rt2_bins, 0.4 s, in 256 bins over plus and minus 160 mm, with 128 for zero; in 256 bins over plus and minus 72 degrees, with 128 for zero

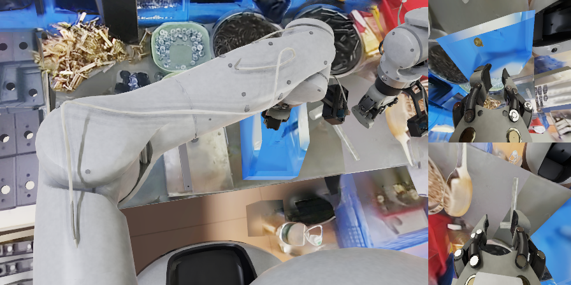R 378 -347 89, -29 -12 -95, -37 93 -1, 49. L 382 -83 158, -2 -12 -99, -93 36 -3, 20. Camera 177 187 877, 22 -19 -96, -16 -97 16

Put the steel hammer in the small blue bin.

0 131 156 117 128 128 128 151 108 211 131 130 141 102 140
